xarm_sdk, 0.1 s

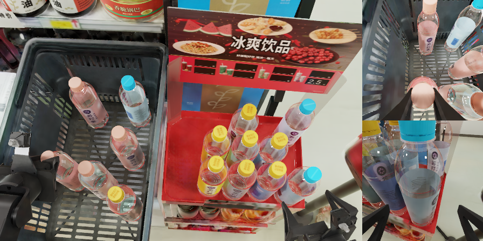R 378 -226 111, 94 1 -34, 1 -100 -1, 99. L 575 282 183, 66 -27 -70, -35 -94 3, 28. Camera 309 70 870, 39 -10 -92, -24 -97 0
right.set_servo_cartesian([377.8, -226.2, 110.9, -178.3, -70.2, -1.2])
right.set_gripper_position(842)
left.set_servo_cartesian([575.4, 281.9, 183.0, 177.3, -45.9, -18.7])
left.set_gripper_position(236)

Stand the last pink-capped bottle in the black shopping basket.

right.set_servo_cartesian([377.8, -226.2, 111.0, -178.3, -70.2, -1.2])
right.set_gripper_position(841)
left.set_servo_cartesian([577.5, 278.8, 176.8, 177.6, -45.5, -19.3])
left.set_gripper_position(0)
